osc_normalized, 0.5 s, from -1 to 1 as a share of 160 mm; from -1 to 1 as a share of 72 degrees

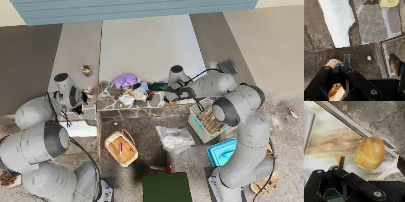R 569 -151 220, 0 0 -100, -58 81 0, 88. L 499 457 316, 0 0 -100, 95 -32 0, 70. Camera -100 46 1378, 50 -3 -87, -9 -100 -2

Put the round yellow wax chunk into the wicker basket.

[-0.003, 0.023, -0.219, -0.002, -0.002, 0.006, -0.08, 0.000, 0.000, 0.000, 0.000, 0.000, 0.000, -0.59]
